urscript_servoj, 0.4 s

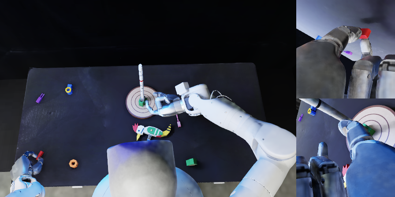R joints 87 -44 -14 86 128 -48 -25, 476 -17 181, 65 72 -25, 74 -67 1, 34, tips -49 -72 202, -46 -116 202, -26 -75 100, -5 -78 94, 13 -85 83. L joints 89 -106 -51 110 -67 -48 -16, 255 493 37, 47 -19 -86, 38 93 1, 7, tips -38 88 191, -39 101 191, -25 76 99, -4 79 94, 15 84 84. Camera 67 -8 1231, 36 0 -93, -1 -100 -1
servoj([1.5107, -0.7634, -0.2377, 1.5059, 2.2410, -0.8446, -0.4396]) # right
rq_move(163) # right
set_thumb([-0.049, -0.072, 0.202]) # right
set_index([-0.046, -0.116, 0.202]) # right
set_middle([-0.026, -0.075, 0.100]) # right
set_ring([-0.005, -0.078, 0.094]) # right
set_little([0.013, -0.085, 0.083]) # right
servoj([1.5511, -1.8419, -0.8975, 1.9207, -1.1769, -0.8374, -0.2820]) # left
rq_move(237) # left
set_thumb([-0.038, 0.088, 0.191]) # left
set_index([-0.039, 0.101, 0.191]) # left
set_middle([-0.025, 0.076, 0.099]) # left
set_ring([-0.004, 0.079, 0.094]) # left
set_little([0.015, 0.084, 0.084]) # left

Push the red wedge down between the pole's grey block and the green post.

rq_move(158) # right
set_index([-0.046, -0.116, 0.201]) # right
servoj([1.5811, -1.8927, -0.8880, 1.9444, -1.2234, -0.7911, -0.3089]) # left
rq_move(255) # left
